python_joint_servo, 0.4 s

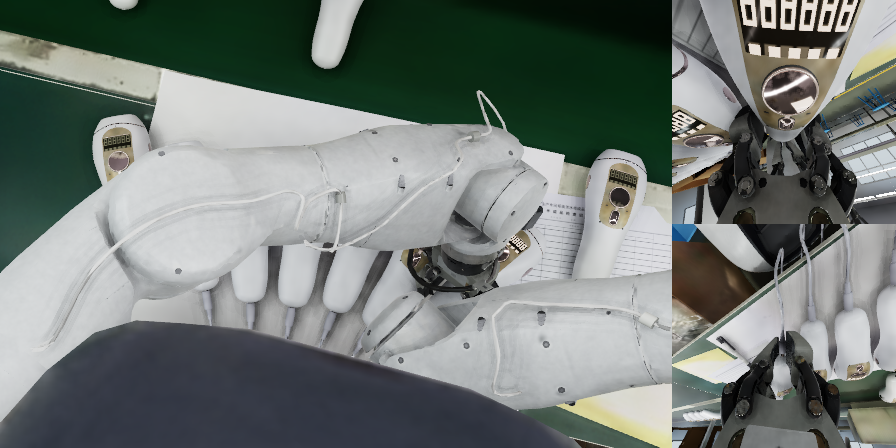R joints 10 -71 -46 -122 -49 -29 49, 202 -92 58, 0 -1 -100, 53 85 -1, 9. L joints 12 -110 25 -42 -36 20 -65, 278 -143 49, -38 -13 -91, -46 -83 31, 54. Camera 190 -10 974, 16 4 -99, 24 -97 0
right.servo_j([0.173, -1.233, -0.801, -2.127, -0.861, -0.498, 0.863])
right.gripper.move(0.009)
left.servo_j([0.201, -1.917, 0.439, -0.737, -0.629, 0.354, -1.141])
left.gripper.move(0.054)

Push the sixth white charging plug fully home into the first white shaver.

right.servo_j([0.179, -1.228, -0.803, -2.125, -0.864, -0.504, 0.857])
right.gripper.move(0.000)
left.gripper.move(0.040)
